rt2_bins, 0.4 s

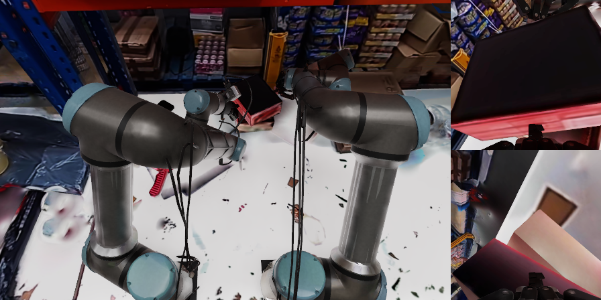R 728 -209 101, 10 78 -62, -72 -38 -58, 0. L 647 -50 106, 55 -44 -71, -82 -44 -36, 0. Camera -103 -7 950, 54 0 -84, -2 -100 -1

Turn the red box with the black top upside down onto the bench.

0 127 129 133 127 129 128 255 128 128 132 128 129 127 255
